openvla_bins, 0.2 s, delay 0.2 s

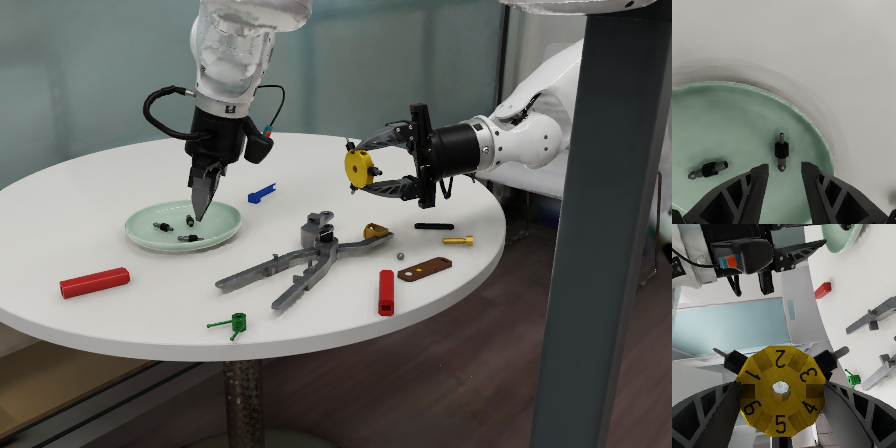R 36 -77 987, -94 21 -28, 11 94 31, 52. L -203 -26 1077, -25 87 42, -9 41 -91, 22. Camera 465, 0 -92 -39

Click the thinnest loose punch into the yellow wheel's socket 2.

128 128 128 128 128 128 27 128 128 128 128 128 128 49
